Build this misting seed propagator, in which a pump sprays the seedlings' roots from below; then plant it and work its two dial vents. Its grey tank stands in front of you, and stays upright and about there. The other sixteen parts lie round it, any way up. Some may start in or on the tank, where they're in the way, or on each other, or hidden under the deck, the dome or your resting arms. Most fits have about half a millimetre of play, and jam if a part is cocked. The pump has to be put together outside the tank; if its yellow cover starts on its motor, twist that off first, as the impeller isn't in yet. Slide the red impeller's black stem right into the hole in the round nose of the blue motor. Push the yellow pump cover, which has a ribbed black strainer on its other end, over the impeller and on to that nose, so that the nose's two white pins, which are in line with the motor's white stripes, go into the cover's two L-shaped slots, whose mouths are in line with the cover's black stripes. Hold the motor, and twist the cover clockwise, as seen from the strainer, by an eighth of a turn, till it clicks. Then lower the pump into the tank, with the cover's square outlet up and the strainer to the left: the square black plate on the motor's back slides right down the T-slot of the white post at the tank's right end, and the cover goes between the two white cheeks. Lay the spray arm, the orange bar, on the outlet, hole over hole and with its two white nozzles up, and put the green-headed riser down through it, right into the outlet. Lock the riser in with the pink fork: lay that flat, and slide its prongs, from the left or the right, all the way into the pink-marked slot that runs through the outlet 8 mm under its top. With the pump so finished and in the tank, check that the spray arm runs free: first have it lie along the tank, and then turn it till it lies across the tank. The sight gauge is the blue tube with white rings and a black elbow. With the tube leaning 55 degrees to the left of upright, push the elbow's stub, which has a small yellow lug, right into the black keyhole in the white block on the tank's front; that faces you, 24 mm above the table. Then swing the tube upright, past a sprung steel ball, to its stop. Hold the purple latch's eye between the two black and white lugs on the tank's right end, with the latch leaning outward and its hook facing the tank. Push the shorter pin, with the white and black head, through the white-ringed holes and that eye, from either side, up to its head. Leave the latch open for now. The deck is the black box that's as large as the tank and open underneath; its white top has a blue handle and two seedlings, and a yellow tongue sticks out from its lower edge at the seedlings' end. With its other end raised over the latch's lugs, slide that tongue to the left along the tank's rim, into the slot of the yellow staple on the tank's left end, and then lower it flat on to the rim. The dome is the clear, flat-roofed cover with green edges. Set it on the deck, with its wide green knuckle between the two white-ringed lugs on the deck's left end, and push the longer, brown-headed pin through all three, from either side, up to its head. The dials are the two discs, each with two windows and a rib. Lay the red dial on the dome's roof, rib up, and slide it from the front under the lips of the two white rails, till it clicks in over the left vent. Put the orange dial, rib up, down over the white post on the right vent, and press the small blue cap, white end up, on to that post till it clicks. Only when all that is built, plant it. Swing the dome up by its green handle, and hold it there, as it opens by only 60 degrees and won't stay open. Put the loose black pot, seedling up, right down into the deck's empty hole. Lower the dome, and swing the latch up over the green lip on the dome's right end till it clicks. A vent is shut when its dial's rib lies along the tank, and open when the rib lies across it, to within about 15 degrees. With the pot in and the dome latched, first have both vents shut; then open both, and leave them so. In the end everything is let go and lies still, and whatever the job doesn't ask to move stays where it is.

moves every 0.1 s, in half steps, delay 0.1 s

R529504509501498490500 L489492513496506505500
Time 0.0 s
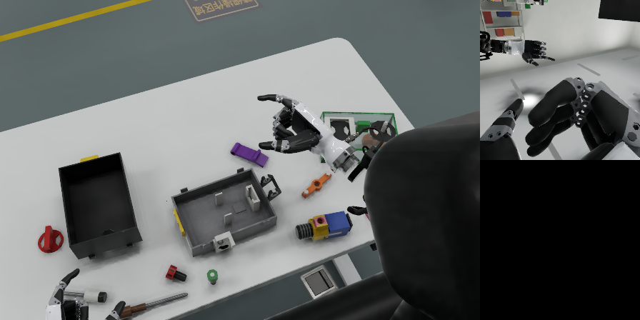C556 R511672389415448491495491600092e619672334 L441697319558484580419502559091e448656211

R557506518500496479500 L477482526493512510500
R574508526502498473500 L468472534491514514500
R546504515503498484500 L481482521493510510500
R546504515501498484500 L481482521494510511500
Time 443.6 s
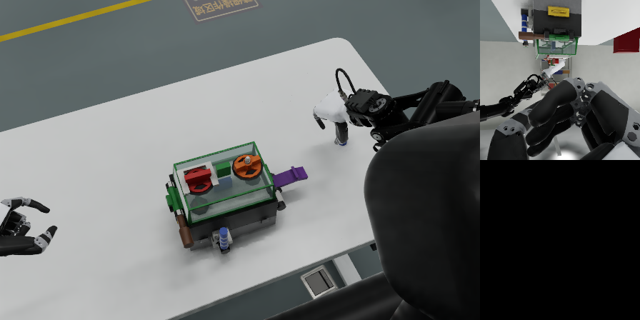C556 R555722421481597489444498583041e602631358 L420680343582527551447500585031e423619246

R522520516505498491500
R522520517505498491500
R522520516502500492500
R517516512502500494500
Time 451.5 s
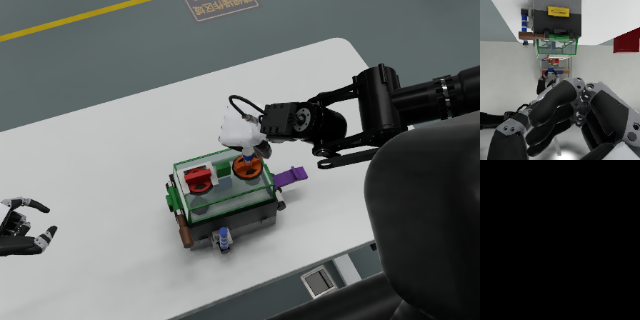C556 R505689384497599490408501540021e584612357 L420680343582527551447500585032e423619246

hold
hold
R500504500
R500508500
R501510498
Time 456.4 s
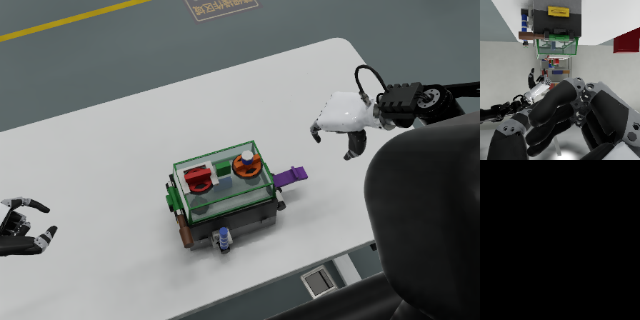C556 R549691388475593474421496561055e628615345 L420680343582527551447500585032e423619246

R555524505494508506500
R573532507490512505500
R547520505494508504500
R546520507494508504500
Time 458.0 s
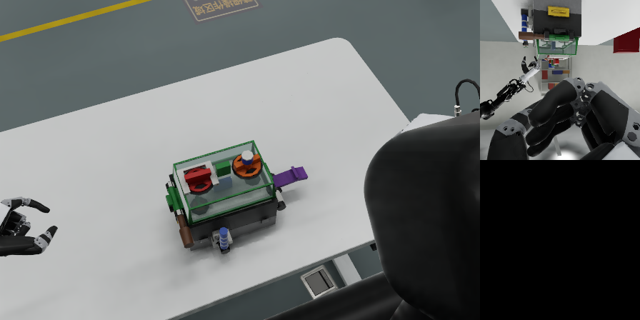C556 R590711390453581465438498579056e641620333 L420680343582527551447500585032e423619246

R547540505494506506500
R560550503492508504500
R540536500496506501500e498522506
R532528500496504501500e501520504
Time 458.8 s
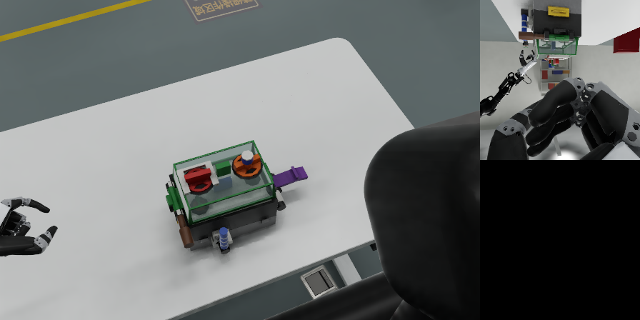C556 R603722391446576464444499583056e639626336 L420680343582527551447500585032e423619246

R515514500
R515514500498502499500
R513512500
R513512500497502501500
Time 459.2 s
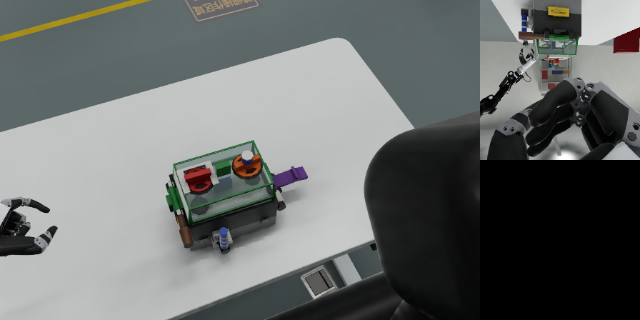C556 R606725391445575464445500584056e639628337 L420680343582527551447500585032e423619246

R512512502
R506508500
R502504501
hold
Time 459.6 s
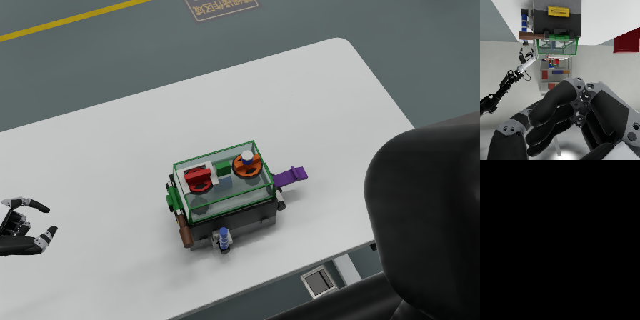C556 R608726392444575464446501584056e638629337 L420680343582527551447500585032e423619246

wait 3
R493510496
R488516492
R485518487
R487516489
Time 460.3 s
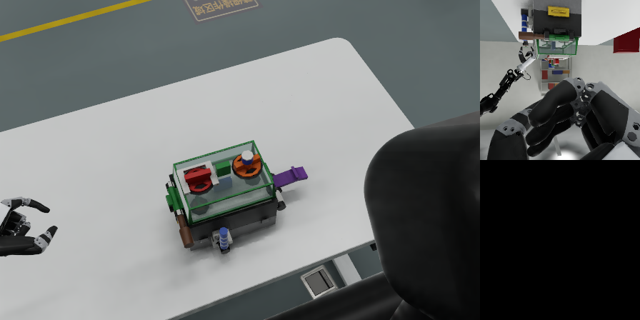C556 R606728391444575464446500584056e638630338 L420680343582527551447500585032e423619246

R490514491
R490512493
R492512493
R490512491
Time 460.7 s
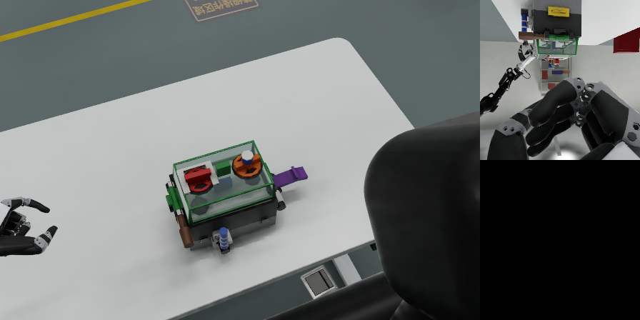C556 R604731390444575464446500584056e637631339 L420680343582527551447500585032e423619246

R494510492500498500460
R496506494500498500460
R499504497498498499464
R501502498498500499468
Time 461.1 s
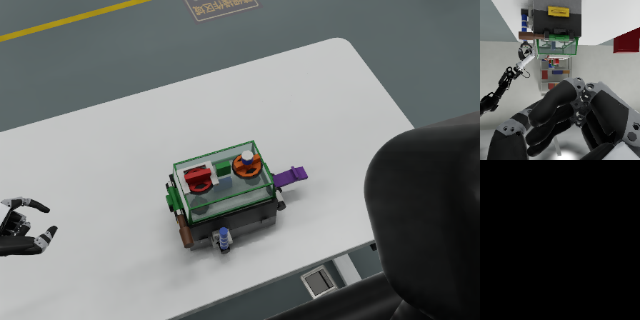C556 R603732389444575464445500584036e637632339 L420680343582527551447500585032e423619246

R501502498500500500468
R501502498500500500468
hold
hold
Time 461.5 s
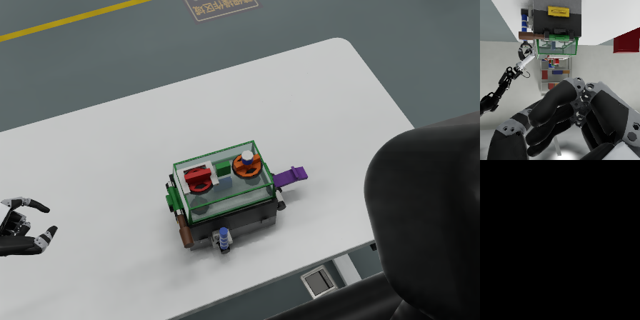C556 R603732389444575464445500584036e637631339 L420680343582527551447500585032e423619246

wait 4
R492474498 L527504515497504501500
R484446499 L554506528494506504500
R479426508 L572504538495510503500
R485450508 L548498526497508501500
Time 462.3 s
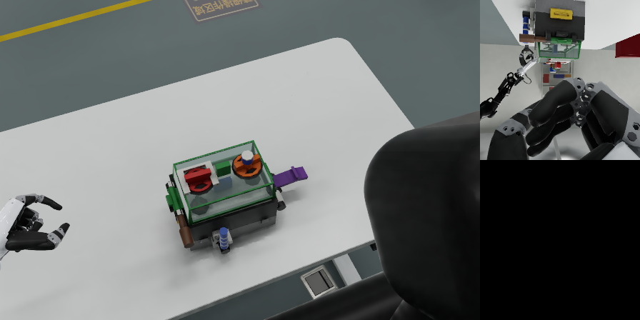C556 R601724388445574462445502584036e639627337 L428681347583531547450502586032e423619248

R466466508501502503490 L546500525497508503500
R444474505497502501490 L555504530496508505500
R426466508499500504490 L570502537496512505500
R449476507 L548500526497510503500
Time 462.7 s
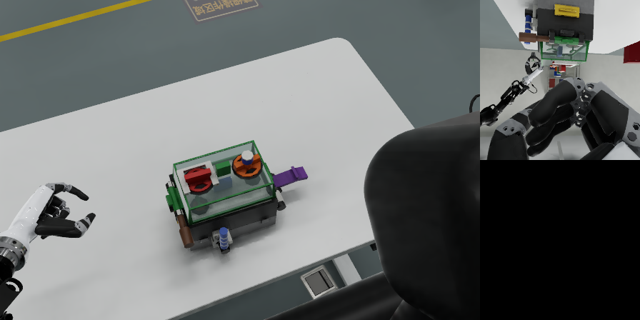C556 R592718389444574463447502585036e640624335 L438683352584535542454504589032e423620252

R448478504499498502490 L550498527498510506500
R439476506 L558504529497510510500
R424468507499498504490 L572504536497512510500
R448478504 L550500527498508506500
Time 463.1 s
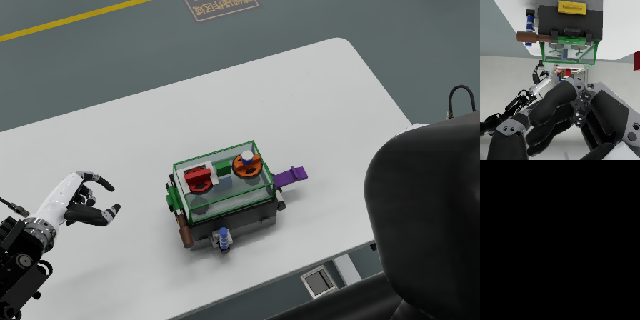C556 R581714390443573462447503585036e638623337 L448684357584541536459504591032e423621258

R448478504 L553500525498510506500e503514528
R439476506500498500490 L557504531496510511500e505516535
R422468506499494502490 L572512532494512511500
R448478504 L553504524498510508500
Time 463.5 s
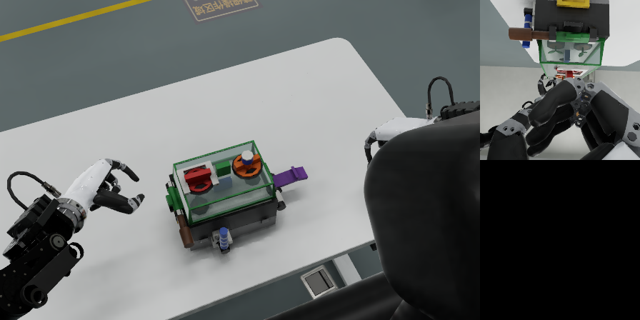C556 R571711391444572461446504584036e636623339 L456685362583547531463504593032e424623263

R448478504e490510511 L553498525501510511500
R439476506e484510516 L558504529500510515500
R423470503501496503490 L575504535500514515500
R449480502 L553500524499510510500
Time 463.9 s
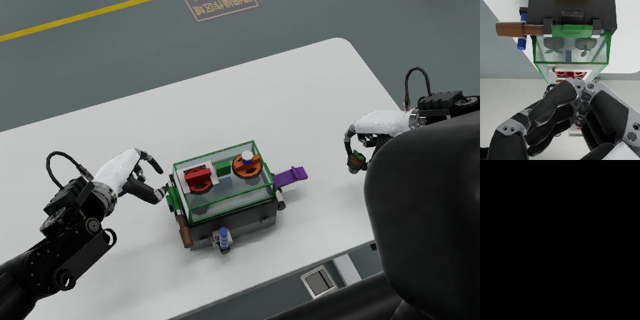C556 R558706392444572460445504583036e632624343 L468686368580555524470502595032e427624273

R448478504 L553500525500508513500
R439476506503498499490 L557504531501508517500
R429470504 L573502534501512517500
R449478502 L553502524500508513500
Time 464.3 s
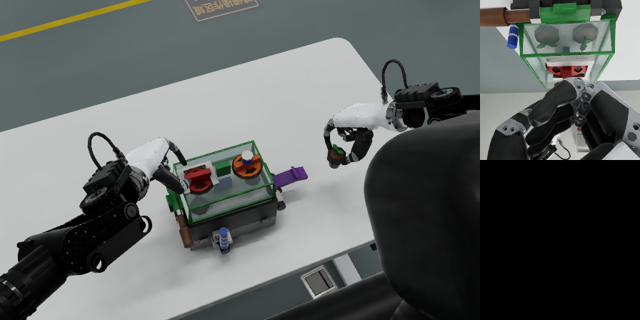C556 R549702392445573460444503583036e627624347 L477687372575562520474500596032e430625281

R458482501504498501490 L544500520503508511500
R463484505 L538502521502506513500
R461482502 L538502519503506511500
R470486503503500499490 L533500515501504509500
